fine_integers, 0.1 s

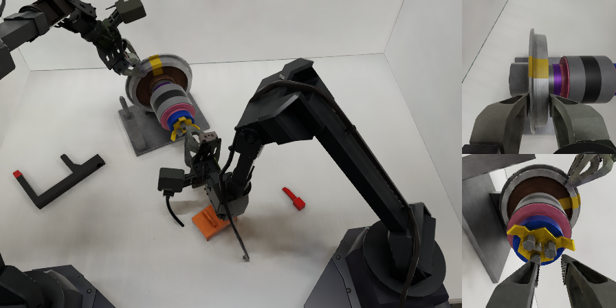R 352 27 121, 95 31 -1, 9 -25 96, 19. L 516 125 181, 14 -47 -87, -95 -30 1, 23. Camera -119 -3 715, 56 -8 -83, -15 -99 -1
35186,2694,12114,12830,13382,16180,1922,51555,12488,18149,22376,-16410,5765,2313

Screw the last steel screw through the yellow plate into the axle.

34965,2880,12611,8490,14964,12579,1840,51550,12494,18152,22381,-16404,5781,50
